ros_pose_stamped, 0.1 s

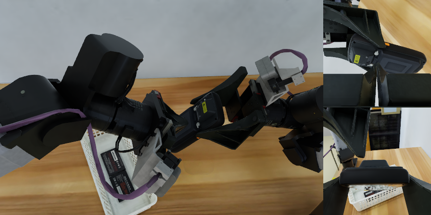R 190 -36 292, 3 97 23, 100 -1 -8, 75. L 162 5 316, -6 -85 -52, -35 51 -79, 0. Camera -64 74 723, 54 -7 -84, -7 -100 3
right_pose: {position: {x: 0.1900, y: -0.0356, z: 0.2920}, orientation: {x: -0.463, y: -0.415, z: -0.540, w: 0.568}}
right_gripper: {position: 0.0748}
left_pose: {position: {x: 0.1619, y: 0.0052, z: 0.3160}, orientation: {x: 0.141, y: -0.861, z: 0.475, w: 0.113}}
left_gripper: {position: 0.0000}

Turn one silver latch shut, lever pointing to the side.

right_gripper: {position: 0.0339}
left_pose: {position: {x: 0.1607, y: 0.0059, z: 0.3051}, orientation: {x: 0.350, y: -0.804, z: 0.424, w: 0.229}}
